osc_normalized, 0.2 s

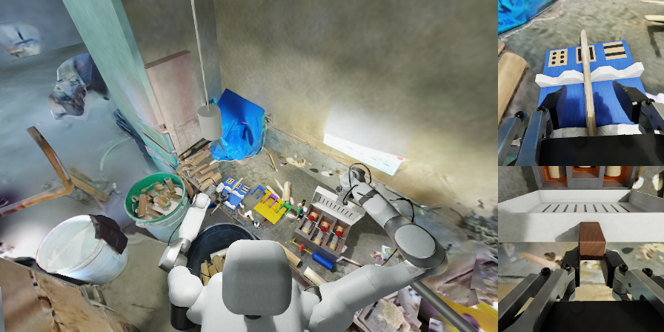R 560 -487 369, 40 -25 -88, 53 85 1, 24. L 748 200 95, 68 -35 -65, -51 -86 -7, 57. Camera -110 18 1335, 67 2 -74, 4 -100 1

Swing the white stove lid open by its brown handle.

[0.196, -0.131, 0.015, 0.000, 0.000, 0.000, 0.66, 0.000, 0.000, 0.000, 0.000, 0.000, 0.000, -0.10]
